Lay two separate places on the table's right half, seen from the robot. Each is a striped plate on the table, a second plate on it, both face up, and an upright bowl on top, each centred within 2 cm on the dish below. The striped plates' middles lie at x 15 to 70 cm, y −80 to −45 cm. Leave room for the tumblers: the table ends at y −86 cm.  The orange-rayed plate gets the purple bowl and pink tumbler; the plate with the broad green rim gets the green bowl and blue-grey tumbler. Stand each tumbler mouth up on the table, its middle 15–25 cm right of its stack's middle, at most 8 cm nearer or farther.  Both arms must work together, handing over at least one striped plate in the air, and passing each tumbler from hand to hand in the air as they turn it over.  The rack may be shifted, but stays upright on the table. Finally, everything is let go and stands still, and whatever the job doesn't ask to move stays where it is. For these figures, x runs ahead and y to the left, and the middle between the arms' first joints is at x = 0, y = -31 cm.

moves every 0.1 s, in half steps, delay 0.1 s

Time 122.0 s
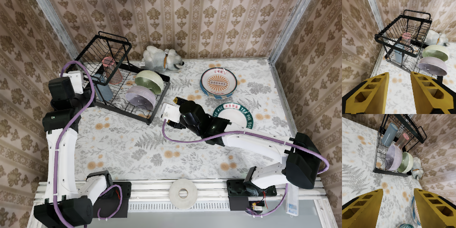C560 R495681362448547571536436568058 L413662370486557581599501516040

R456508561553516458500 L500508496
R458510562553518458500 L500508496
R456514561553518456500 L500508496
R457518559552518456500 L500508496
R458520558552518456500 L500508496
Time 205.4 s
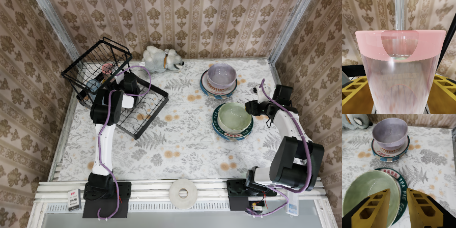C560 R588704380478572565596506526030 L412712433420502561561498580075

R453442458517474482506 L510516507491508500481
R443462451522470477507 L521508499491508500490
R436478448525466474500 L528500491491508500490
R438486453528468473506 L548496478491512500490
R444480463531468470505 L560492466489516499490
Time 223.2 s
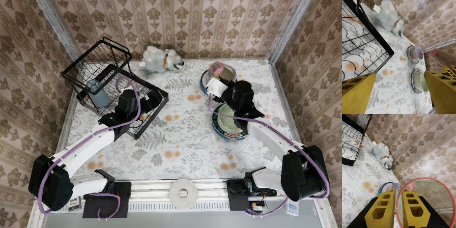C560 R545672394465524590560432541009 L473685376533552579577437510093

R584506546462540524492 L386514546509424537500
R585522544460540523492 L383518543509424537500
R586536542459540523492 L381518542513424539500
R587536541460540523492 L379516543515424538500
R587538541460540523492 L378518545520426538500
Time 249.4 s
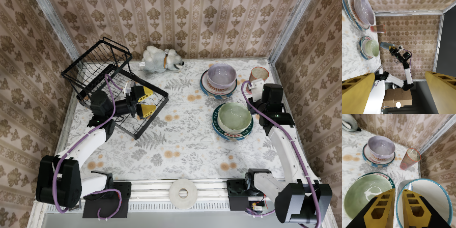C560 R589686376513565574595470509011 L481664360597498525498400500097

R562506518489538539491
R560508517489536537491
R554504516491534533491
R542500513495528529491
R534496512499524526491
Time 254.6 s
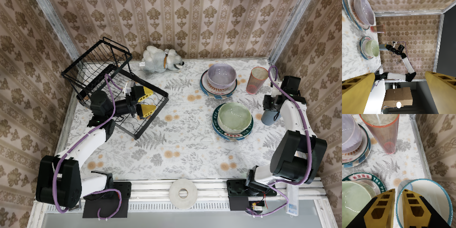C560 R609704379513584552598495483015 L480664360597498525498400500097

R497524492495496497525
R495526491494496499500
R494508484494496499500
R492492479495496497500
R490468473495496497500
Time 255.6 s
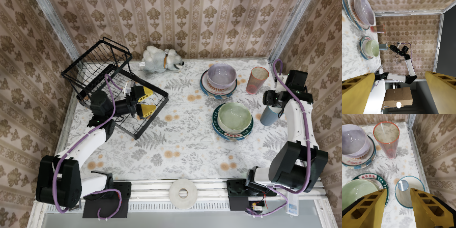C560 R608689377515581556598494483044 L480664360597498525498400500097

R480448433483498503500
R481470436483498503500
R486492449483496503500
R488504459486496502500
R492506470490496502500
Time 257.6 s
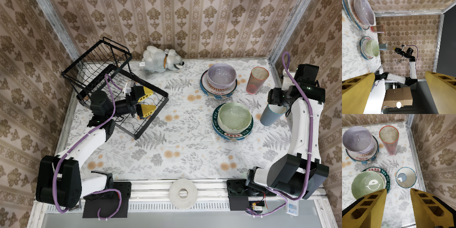C560 R607679369514585552598494484044 L480664360597498525498400500097

R493500486
R494500489
R494500489
R494500489
R494500489
R494500489
R494500489
R496500489
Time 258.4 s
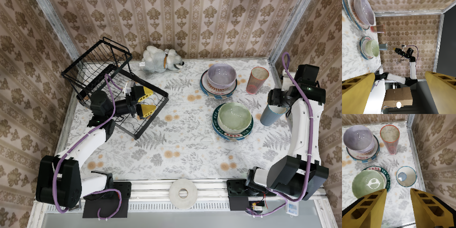C560 R606678368514585552599494485044 L480664360597498525498400500097

done
